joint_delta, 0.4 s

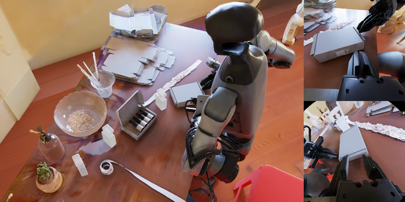R joints 26 -33 2 -10 33 4 50, 127 -145 25, 55 71 -44, 52 -71 -48, 33. L joints -16 45 -78 -19 -16 2 12, 99 -56 19, 33 -85 -41, -93 -36 0, 4. Camera -60 646 1005, 28 -51 -81, -88 -48 0

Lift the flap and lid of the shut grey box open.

R491506507520488494497499 L513471495539511483512499
